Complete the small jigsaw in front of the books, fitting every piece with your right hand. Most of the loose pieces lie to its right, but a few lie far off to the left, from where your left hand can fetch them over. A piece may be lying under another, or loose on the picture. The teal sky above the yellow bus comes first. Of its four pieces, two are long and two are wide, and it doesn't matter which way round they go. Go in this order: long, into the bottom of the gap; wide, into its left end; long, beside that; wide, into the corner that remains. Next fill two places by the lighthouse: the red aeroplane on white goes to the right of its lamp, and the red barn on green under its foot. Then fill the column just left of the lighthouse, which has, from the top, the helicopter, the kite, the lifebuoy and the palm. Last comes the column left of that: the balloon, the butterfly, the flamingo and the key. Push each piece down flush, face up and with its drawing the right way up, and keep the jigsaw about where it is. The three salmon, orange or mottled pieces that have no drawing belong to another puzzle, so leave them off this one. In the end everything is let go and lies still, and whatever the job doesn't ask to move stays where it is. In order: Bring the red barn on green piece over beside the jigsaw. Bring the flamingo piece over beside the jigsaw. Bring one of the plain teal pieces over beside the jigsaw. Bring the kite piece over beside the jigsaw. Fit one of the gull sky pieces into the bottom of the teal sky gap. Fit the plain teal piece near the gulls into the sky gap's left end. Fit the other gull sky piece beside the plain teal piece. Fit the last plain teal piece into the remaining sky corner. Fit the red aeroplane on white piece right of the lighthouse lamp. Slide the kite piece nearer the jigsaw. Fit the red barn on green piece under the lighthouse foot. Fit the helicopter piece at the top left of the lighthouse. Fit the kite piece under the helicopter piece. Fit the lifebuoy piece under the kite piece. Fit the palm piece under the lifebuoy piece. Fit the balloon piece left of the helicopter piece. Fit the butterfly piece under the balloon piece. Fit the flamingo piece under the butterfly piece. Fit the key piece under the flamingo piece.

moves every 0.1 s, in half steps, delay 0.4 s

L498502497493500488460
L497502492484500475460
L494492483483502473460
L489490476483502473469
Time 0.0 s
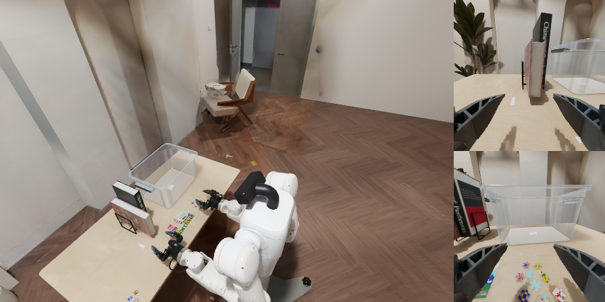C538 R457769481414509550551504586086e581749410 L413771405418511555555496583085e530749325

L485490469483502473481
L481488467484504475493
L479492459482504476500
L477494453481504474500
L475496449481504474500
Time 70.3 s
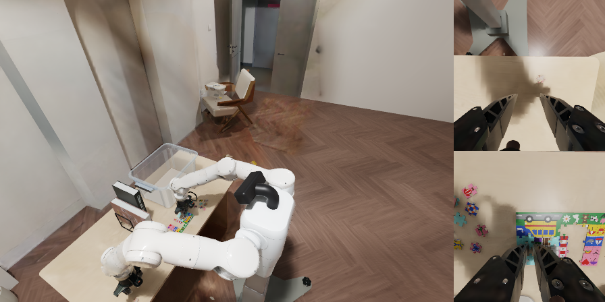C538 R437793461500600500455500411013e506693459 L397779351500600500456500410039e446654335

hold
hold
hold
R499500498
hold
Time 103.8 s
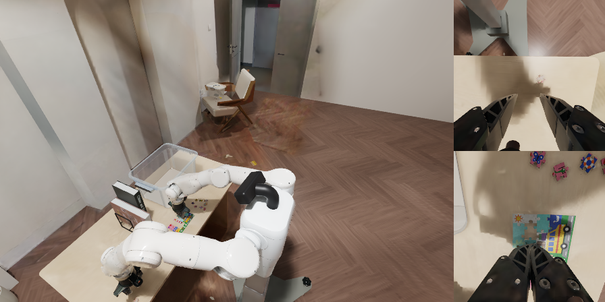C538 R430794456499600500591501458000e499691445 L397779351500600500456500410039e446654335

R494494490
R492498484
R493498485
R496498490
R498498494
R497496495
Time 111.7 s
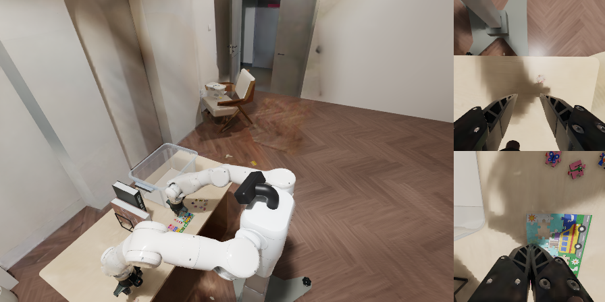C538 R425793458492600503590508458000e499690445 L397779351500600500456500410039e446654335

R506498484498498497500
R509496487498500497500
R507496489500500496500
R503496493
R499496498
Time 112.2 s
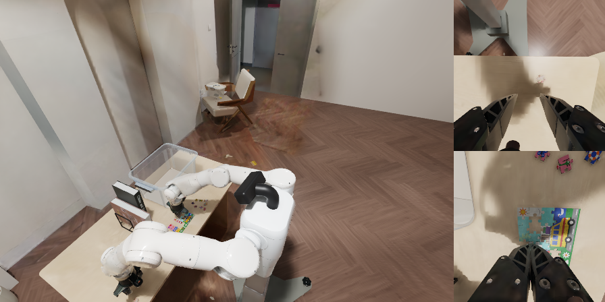C538 R427793454496600501591504458000e498689444 L397779351500600500456500410039e446654335

hold
hold
R499498503
hold
hold
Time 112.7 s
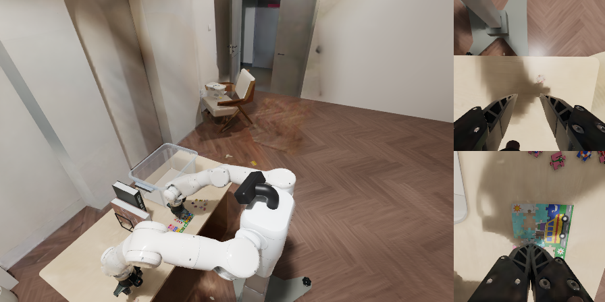C538 R429792452498600500591502458000e498689444 L397779351500600500456500410039e446654335

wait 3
R503500508
R504502514
R503502517
R504504514
R507506512499500498500
R508510505
R507512500498500497500
R503508498
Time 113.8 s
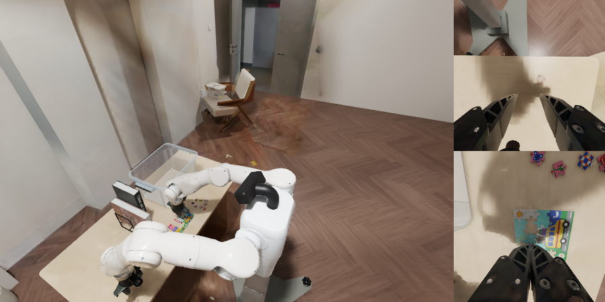C538 R429792455498600501591502458000e498689445 L397779351500600500456500410039e446654335

R501504497
R501502494
R502504496
hold
hold
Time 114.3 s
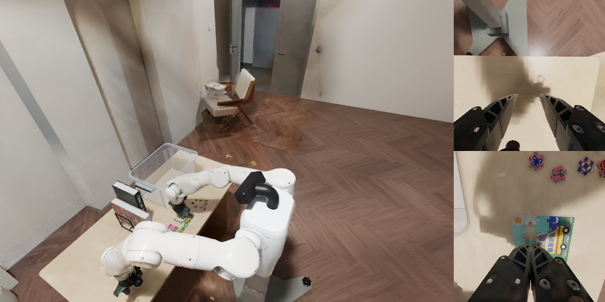C538 R430793457499600500591501458000e499691445 L397779351500600500456500410039e446654335

hold
hold
hold
hold
hold
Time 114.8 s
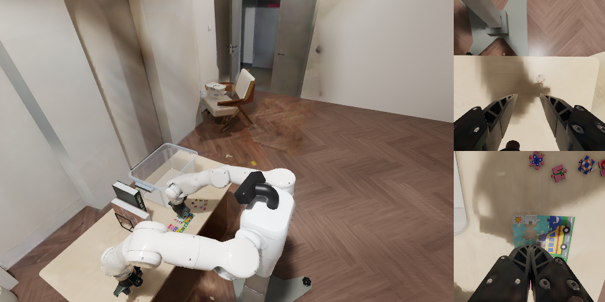C538 R430794456499600500591501458000e498691445 L397779351500600500456500410039e446654335

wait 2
R499494498
R497484499501500502500
R494486494
R490490495
R491496489
R493498488
R493498493
R494498499
R496496500
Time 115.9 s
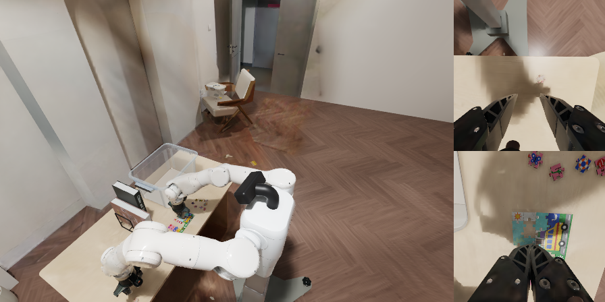C538 R430793455499600501591501458000e498689445 L397779351500600500456500410039e446654335

R497496502
R495496503
R493494504
R495496503
hold
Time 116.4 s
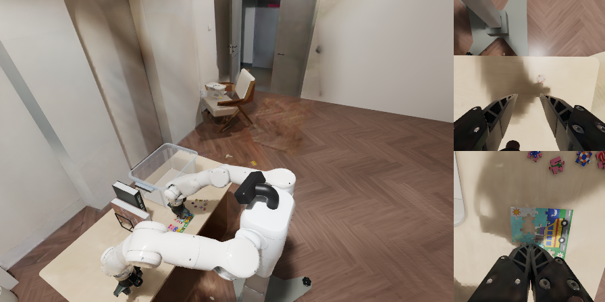C538 R430793453500600501591501458000e498689444 L397779351500600500456500410039e446654335

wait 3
R508498502
R514500503
R517500504499500498500
R515500502
R515500502499500498500
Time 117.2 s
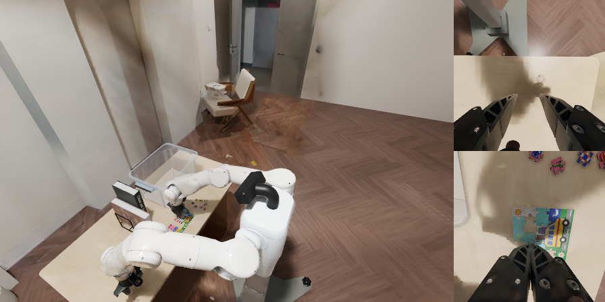C538 R429793454499600501591501458000e498689444 L397779351500600500456500410039e446654335

R510500501
R503504501
R500506500
R502506499
R504506495
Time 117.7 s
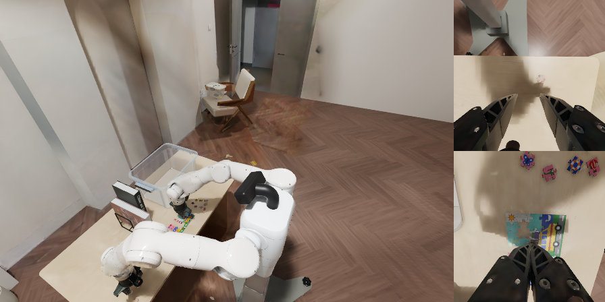C538 R433792455500600500591500458000e499685447 L397779351500600500456500410039e446654335

R502506496
R502506496
R503504498
R503502498
hold
hold
